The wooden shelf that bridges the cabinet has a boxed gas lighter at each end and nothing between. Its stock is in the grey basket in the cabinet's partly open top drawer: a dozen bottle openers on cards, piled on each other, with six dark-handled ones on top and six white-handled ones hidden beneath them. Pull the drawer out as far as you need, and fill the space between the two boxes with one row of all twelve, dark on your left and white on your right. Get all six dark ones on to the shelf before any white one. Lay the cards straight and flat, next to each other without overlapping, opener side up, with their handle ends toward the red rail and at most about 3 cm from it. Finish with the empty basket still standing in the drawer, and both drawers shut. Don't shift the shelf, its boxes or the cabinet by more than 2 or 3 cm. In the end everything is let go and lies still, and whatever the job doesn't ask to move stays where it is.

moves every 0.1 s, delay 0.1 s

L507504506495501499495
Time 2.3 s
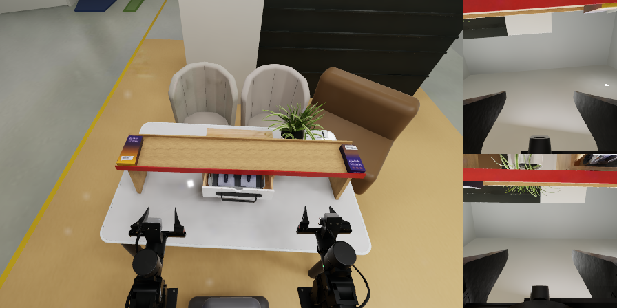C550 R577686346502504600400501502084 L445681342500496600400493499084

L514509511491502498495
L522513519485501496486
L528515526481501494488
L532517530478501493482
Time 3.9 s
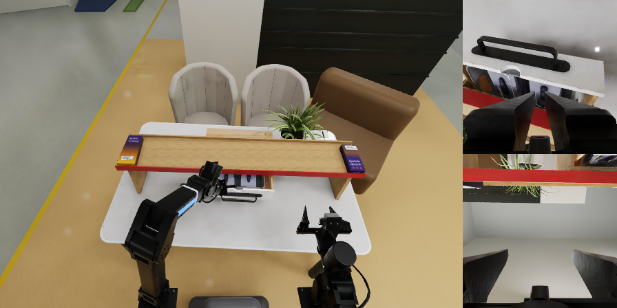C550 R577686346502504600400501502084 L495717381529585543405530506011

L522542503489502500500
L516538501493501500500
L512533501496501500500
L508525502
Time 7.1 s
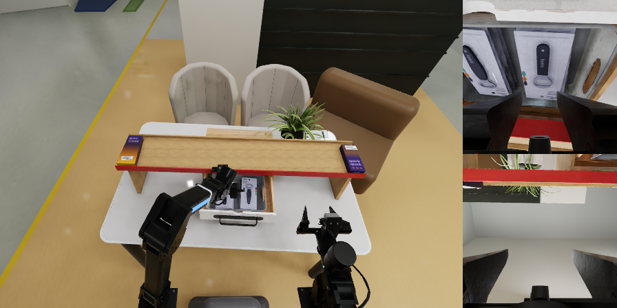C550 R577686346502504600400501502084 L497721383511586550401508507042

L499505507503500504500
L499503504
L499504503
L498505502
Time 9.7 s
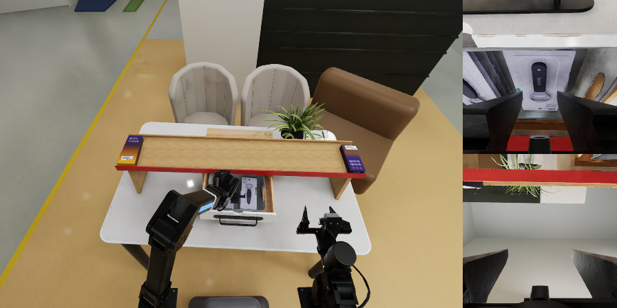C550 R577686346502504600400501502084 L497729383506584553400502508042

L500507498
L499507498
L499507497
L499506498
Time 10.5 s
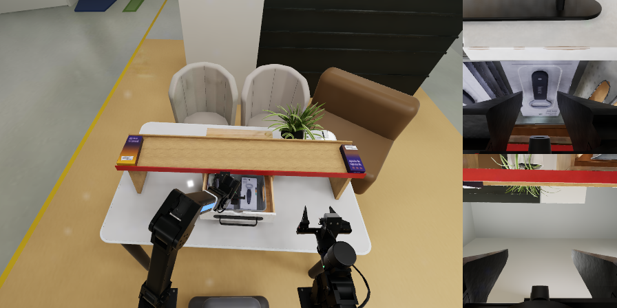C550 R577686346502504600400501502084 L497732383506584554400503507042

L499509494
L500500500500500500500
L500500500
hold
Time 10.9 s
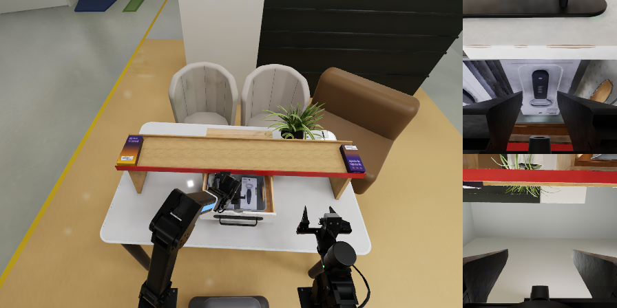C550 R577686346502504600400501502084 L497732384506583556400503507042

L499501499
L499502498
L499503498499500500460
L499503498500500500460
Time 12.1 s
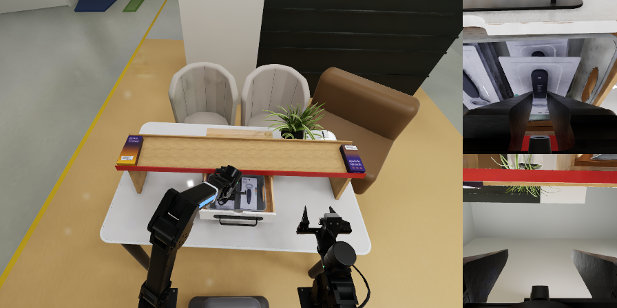C550 R577686346502504600400501502084 L496724381503591542400500507017

L474461471503497500490
L466459481511498499490
L456462500515498500490
L453466515516499500490
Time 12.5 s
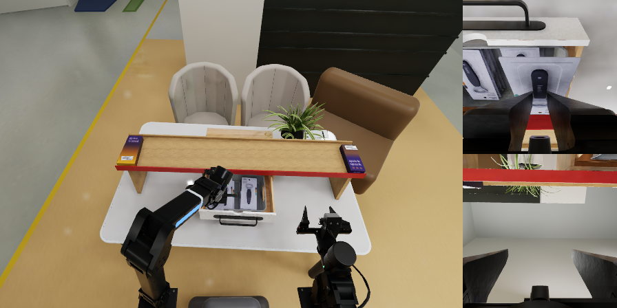C550 R577686346502504600400501502084 L485710371502589546400500504017

L450480528510500500490
L451490537505501500490
L452497541502502500490
L454496543502503499490
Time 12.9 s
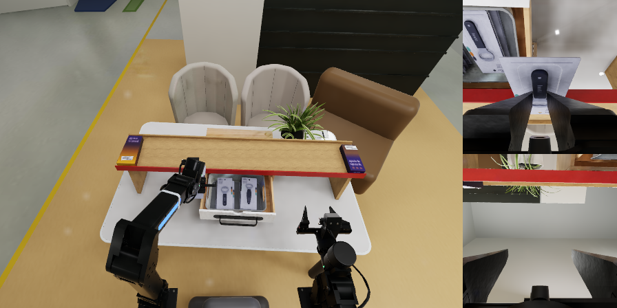C550 R577686346502504600400501502084 L465704381500584554400499501017

L454495544502503499490
L454496543501503499490
L453497542501503499490
L453498541500503499490
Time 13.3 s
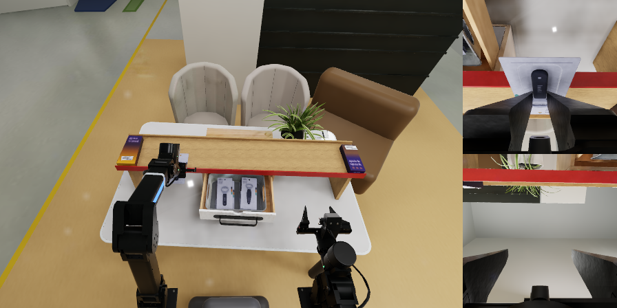C550 R577686346502504600400501502084 L444704398500584555400499501017

L453498540
L453499540
L455500538
L457500536499502499490
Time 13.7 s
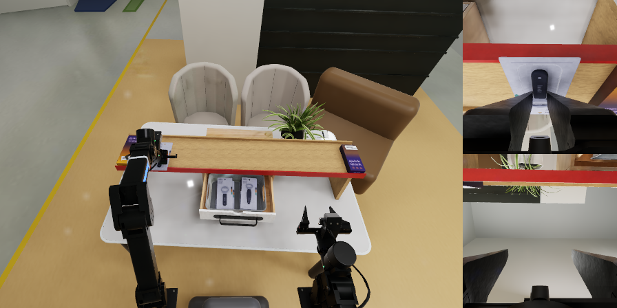C550 R577686346502504600400501502084 L424704414500584555400499501017

L468508528499503499490
L478517519499503499490
L491522509499502498490
L498521505
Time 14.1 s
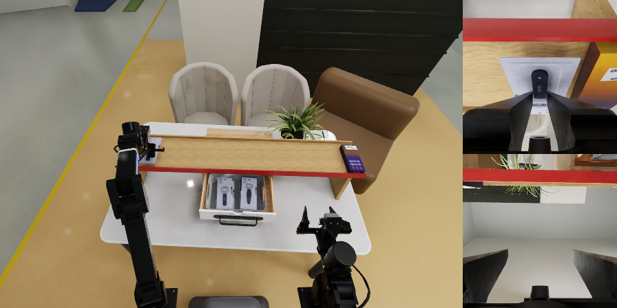C550 R577686346502504600400501502084 L411709424500585553400499502017

L502509504
L502502504
L502499503
L502499503
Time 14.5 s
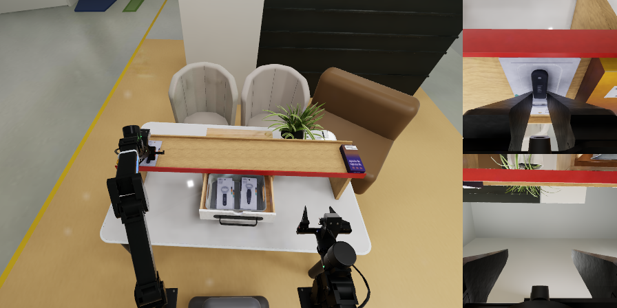C550 R577686346502504600400501502084 L410713424501585552400500502017

L502499503
L502499502
L502499502
hold
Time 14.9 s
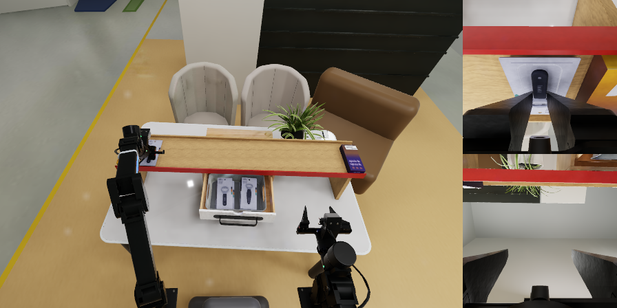C550 R577686346502504600400501502084 L411713424502585553400500503017

hold
hold
L496501500
L492503500502500500490
L491506500
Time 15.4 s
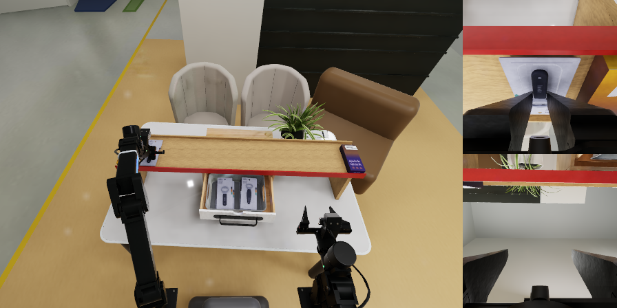C550 R577686346502504600400501502084 L410714425502584554400501503017

L494507500
L499503501501501500516
L501502500500501500516
L501501499500500500512
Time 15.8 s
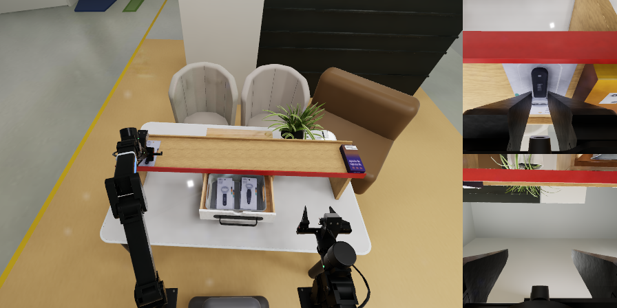C550 R577686346502504600400501502084 L408715425502583555400501503024

L500502499
L500501499
hold
hold
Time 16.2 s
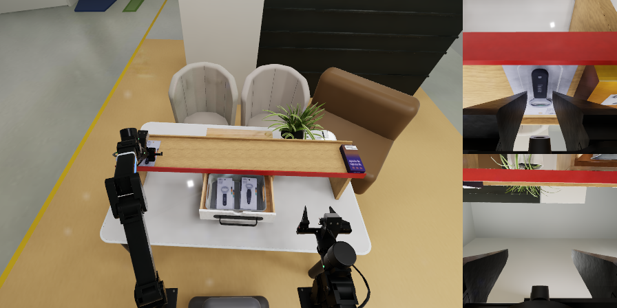C550 R577686346502504600400501502084 L408716425502583556400501503031

L501490495
L501480492
L511473488
L521473485
L542485482499501500500
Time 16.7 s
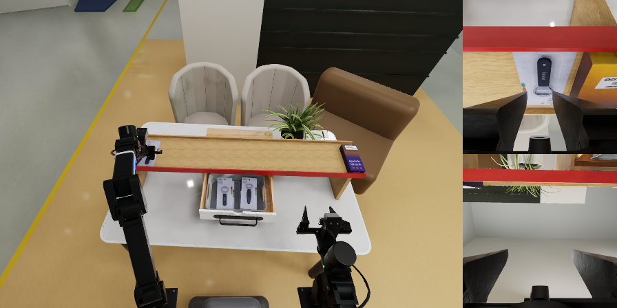C550 R577686346502504600400501502084 L411708422502583556400500503031

L557496481
L565501481
L565499481500500500500
L564496482501499501505
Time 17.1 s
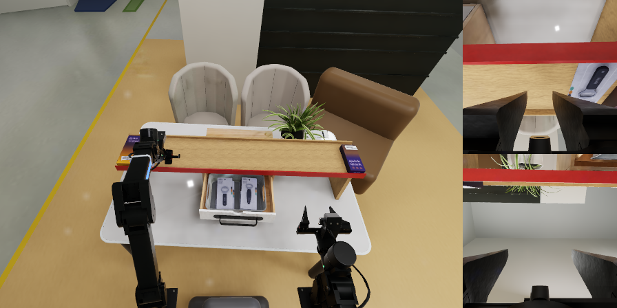C550 R577686346502504600400501502084 L433707413504584553400501506031

L564497481501499501505
L564498481501499500505
L563498481
L563498481
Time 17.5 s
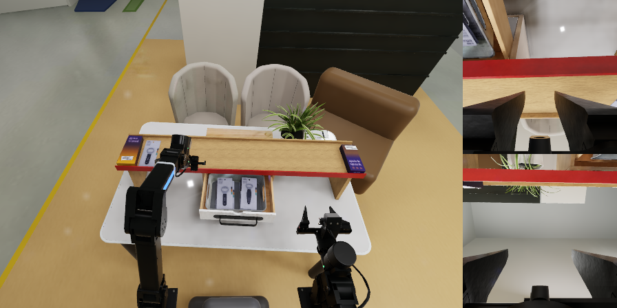C550 R577686346502504600400501502084 L460706406505585553400501508037

L564498480501499501500
L563499480
L563499479
L562499480500498500505
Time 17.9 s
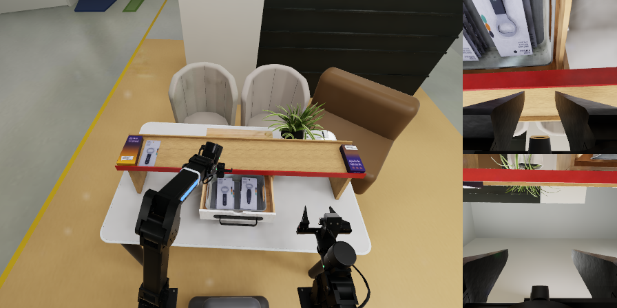C550 R577686346502504600400501502084 L486706398506584553401500510037

L562500479500498500505
L557509480
L552518482
L538531486
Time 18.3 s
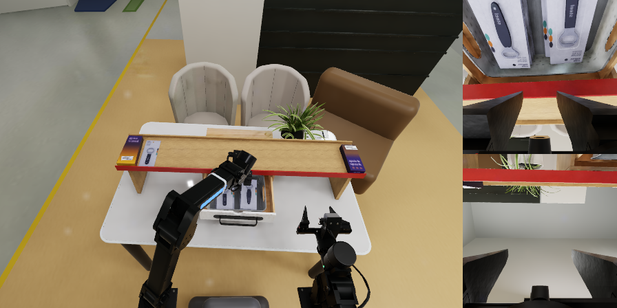C550 R577686346502504600400501502084 L512708390507584553401501511041

L527538490
L516532496
L510526498
L504512502
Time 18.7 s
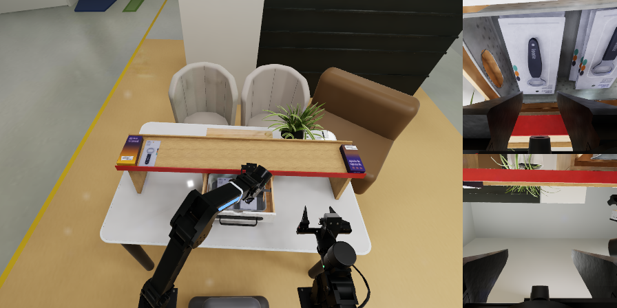C550 R577686346502504600400501502084 L522722385505585552401500510041

L500503502
L498499502
L498499502
L498499502
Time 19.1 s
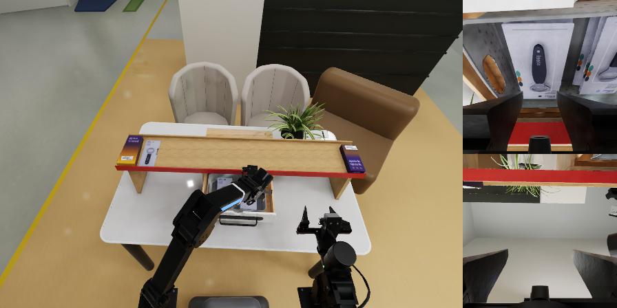C550 R577686346502504600400501502084 L523724385505585553400500510041

L498499502
hold
hold
hold
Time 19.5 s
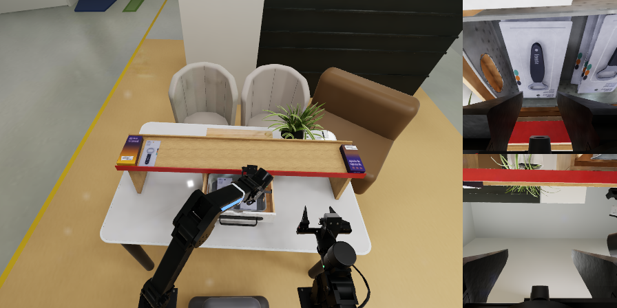C550 R577686346502504600400501502084 L523724386504584553400499509041

hold
L500506496
L499512493
L499518490
L499519492
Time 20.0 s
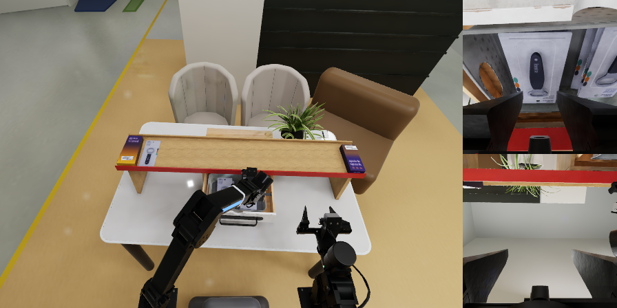C550 R577686346502504600400501502084 L523727384504585553400499509041

L500517496
L500515498
L500508499500500500460
L500503499500501500460
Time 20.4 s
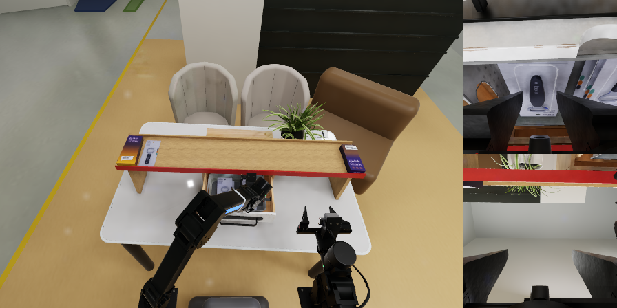C550 R577686346502504600400501502084 L523732382504584554400499509034

L498504498499501501473
L499504498498501501484
L498504498498501501484
L498504498498501501484
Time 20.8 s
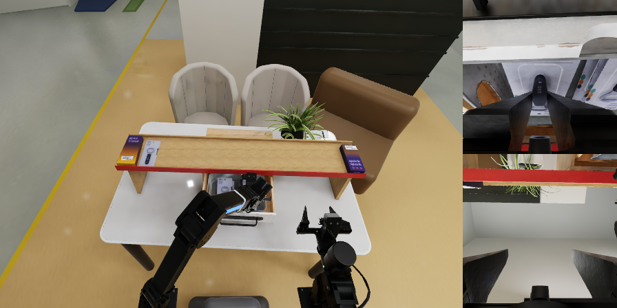C550 R577686346502504600400501502084 L523732382504584555400500509017

L499495498494501501490
L499487498489500501490
L496475491486499501490
L493466486487497501490
L485461477493496501490
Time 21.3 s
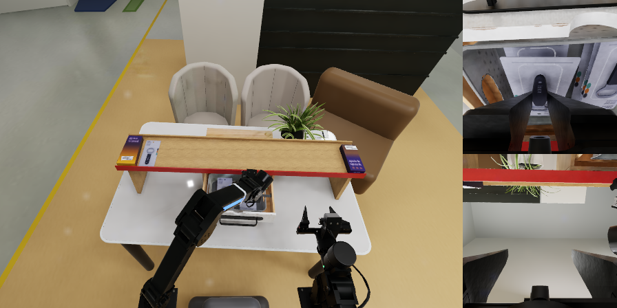C550 R577686346502504600400501502084 L522727381503590543400499509017

L479457472499495500490
L467455482509496499490
L457454495518497499490
L450463516518498499490
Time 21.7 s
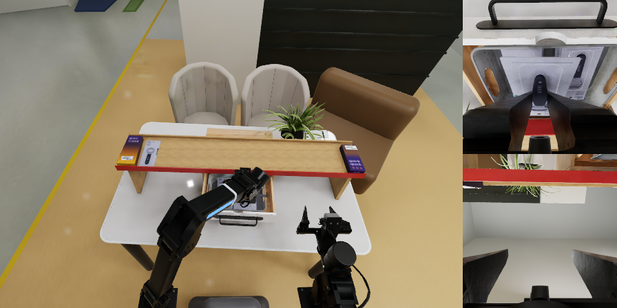C550 R577686346502504600400501502084 L512712371501590543400499505017

L449471530514499499490
L447485538508500500490
L448492540503501500490
L449495542
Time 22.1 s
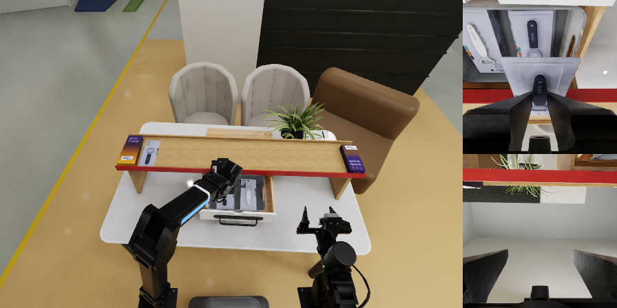C550 R577686346502504600400501502084 L491705381500584555400499502017

L450495541502502499490
L451494542502503499490
L451493543502503499490
L449493543502503499490
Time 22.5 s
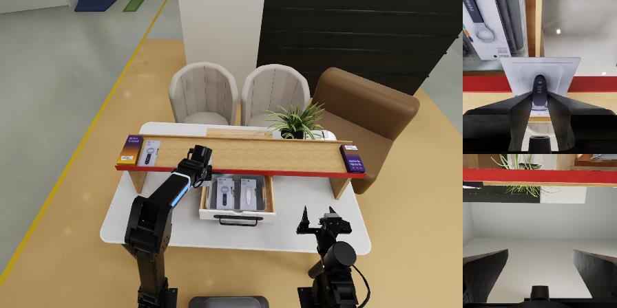C550 R577686346502504600400501502084 L470705396500585553400499502017

L449494541502502499490
L449495540
L449495540
L451495538500503500490
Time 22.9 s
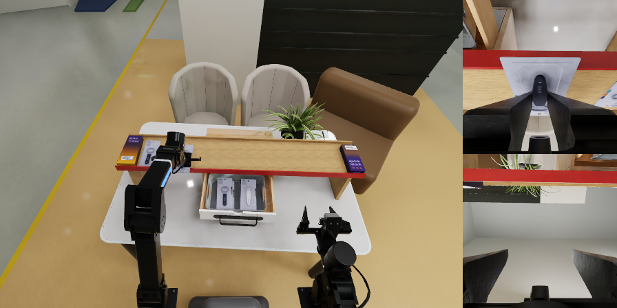C550 R577686346502504600400501502084 L448706412500584554400500501017

L452496537
L464505528
L473513520
L489517511
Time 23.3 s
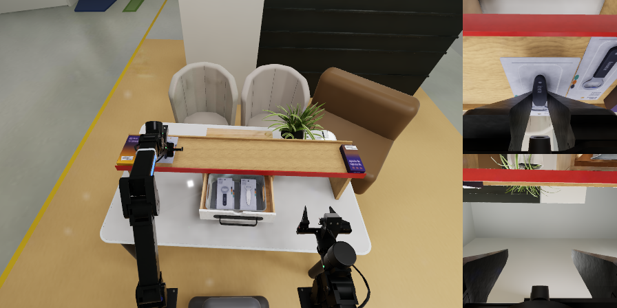C550 R577686346502504600400501502084 L430708424500585553400499502017

L497517506
L501507505503501499490
L502500506503501499490
L502494505
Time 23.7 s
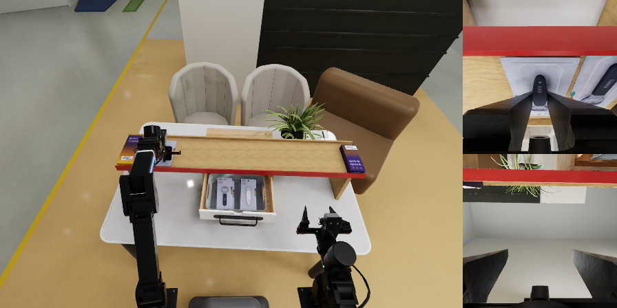C550 R577686346502504600400501502084 L427715425501586552400500503017

L502495504
L501495504
L501495504
L501496503
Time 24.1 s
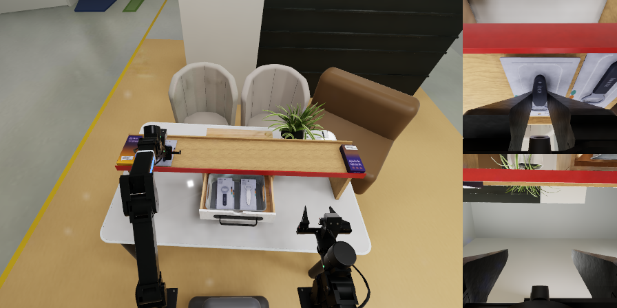C550 R577686346502504600400501502084 L428714425502585553400500503017

L501496502
L500497502
L500497502
L500498501
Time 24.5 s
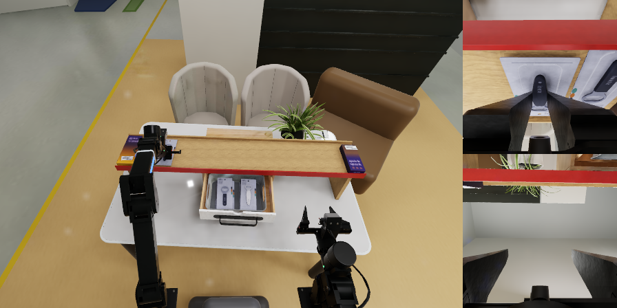C550 R577686346502504600400501502084 L428714426502585553400500504017

hold
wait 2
L500501496
L499502492
L499504493
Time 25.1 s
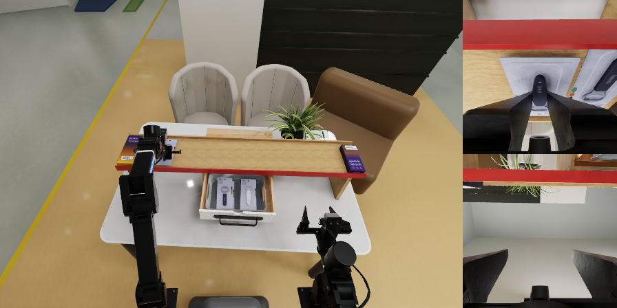C550 R577686346502504600400501502084 L428714425502584554400500504017

L499505497
L499504499500500500516
L500502499500500500516
L500501500500500500512
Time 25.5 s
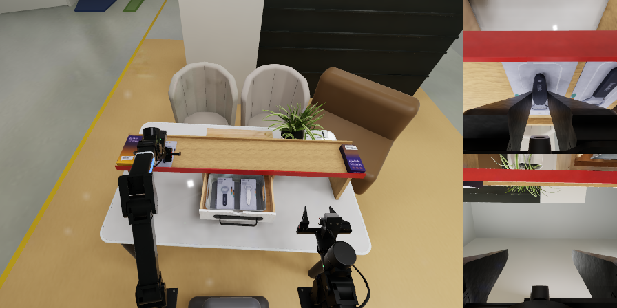C550 R577686346502504600400501502084 L428715424502584554400500503024

hold
L500502498
L500502498
L500502499
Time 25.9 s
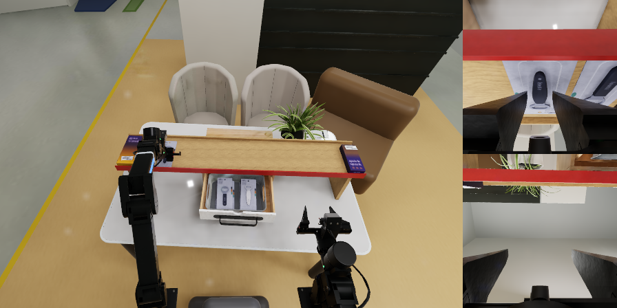C550 R577686346502504600400501502084 L428715424502584554400500503031

L500490496
L500480492
L511474485
L521474481
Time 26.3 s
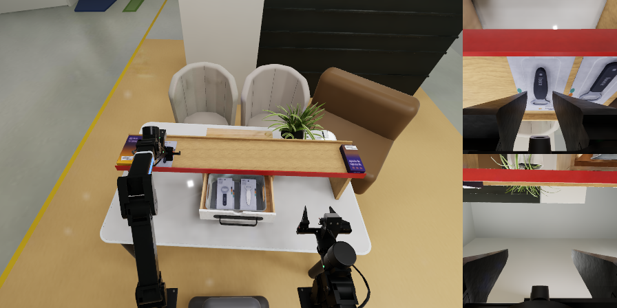C550 R577686346502504600400501502084 L428710422502584554400500503031

L540487473
L553498468498499500500
L560502467499498500506
L560500469500497500506
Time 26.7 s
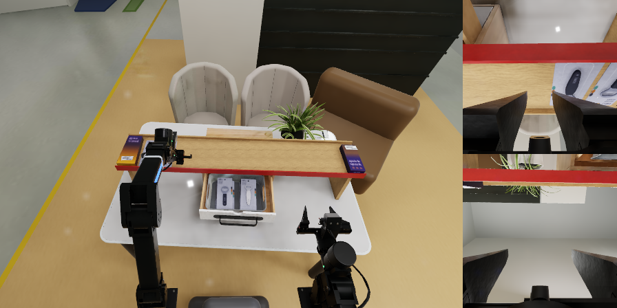C550 R577686346502504600400501502084 L445706411503585553400501505032

L558499469501496500506
L558500468501496500500
L557501467501496501500
L557501468501496501500
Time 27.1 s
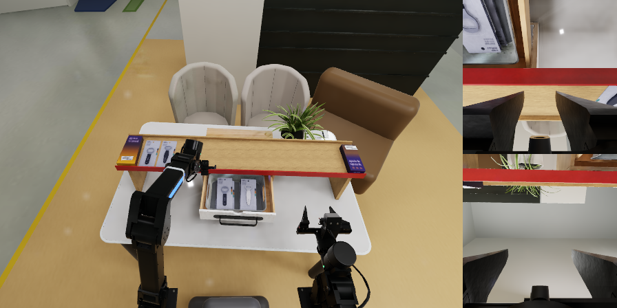C550 R577686346502504600400501502084 L470706398503585553400501504039

L551512472501496500500
L544524475500496500500
L530537483500497501500
L522542490501497501500
